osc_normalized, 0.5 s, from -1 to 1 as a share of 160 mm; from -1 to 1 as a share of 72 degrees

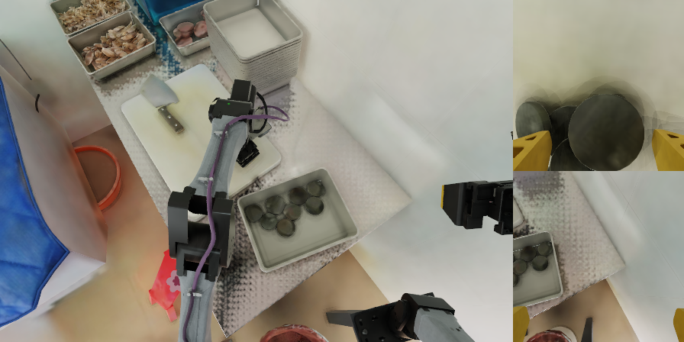R 176 -279 357, 63 -14 -76, -15 -99 5, 93. L 504 47 52, 27 2 -96, -84 -48 -24, 63. Camera 93 85 750, 43 -10 -90, -22 -97 0

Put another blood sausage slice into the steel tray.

[0.000, 0.000, 0.000, 0.000, 0.000, 0.000, -1.00, -0.005, 0.003, -0.031, 0.007, 0.005, 0.000, -0.39]
